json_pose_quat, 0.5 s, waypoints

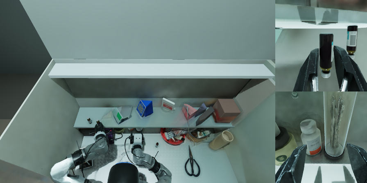R 349 -40 112, 97 5 -23, 3 -100 -6, 53. L 344 185 240, 88 31 -36, -33 94 1, 17. Camera -44 -37 990, 65 -1 -76, -1 -100 1
{"right": {"position": [0.349, -0.040, 0.112], "rotation": [0.034, -0.785, 0.006, -0.619], "gripper": 0.053}, "left": {"position": [0.344, 0.185, 0.240], "rotation": [0.559, -0.136, 0.812, 0.099], "gripper": 0.017}}

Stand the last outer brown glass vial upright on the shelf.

{"right": {"position": [0.361, 0.002, 0.095], "rotation": [-0.053, -0.722, 0.056, -0.688]}, "left": {"position": [0.366, 0.200, 0.231], "rotation": [0.590, -0.145, 0.786, 0.116], "gripper": 0.003}}
